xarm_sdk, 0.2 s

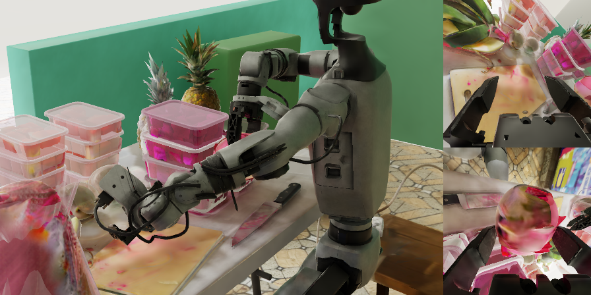R 182 92 177, -6 41 -91, 2 91 41, 81. L 278 352 126, 73 -55 -41, -31 -80 51, 81. Camera -329 1191 640, 42 -83 -36, -89 -45 0
right.set_servo_cartesian([181.8, 92.0, 176.8, 155.9, -3.7, -179.7])
right.set_gripper_position(842)
left.set_servo_cartesian([277.6, 352.5, 126.1, 129.0, -49.2, 21.7])
left.set_gripper_position(843)

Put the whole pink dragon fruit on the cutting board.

right.set_servo_cartesian([206.4, 141.2, 148.2, 158.8, 7.4, -174.3])
right.set_gripper_position(794)
left.set_servo_cartesian([277.7, 352.4, 126.2, 128.9, -49.2, 21.7])
left.set_gripper_position(850)
